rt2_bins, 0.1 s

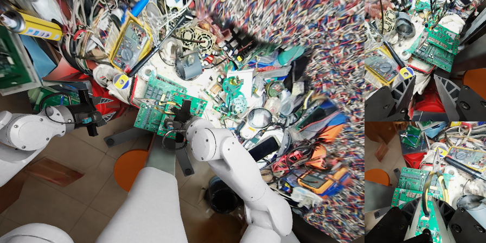R 247 53 149, -11 45 -89, 97 24 0, 20. L 187 251 163, 22 -43 -88, -87 -49 2, 38. Camera 414 100 770, -27 -15 -95, 42 -91 2

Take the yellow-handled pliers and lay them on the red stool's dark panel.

0 128 133 129 128 128 128 255 139 114 130 127 127 112 136
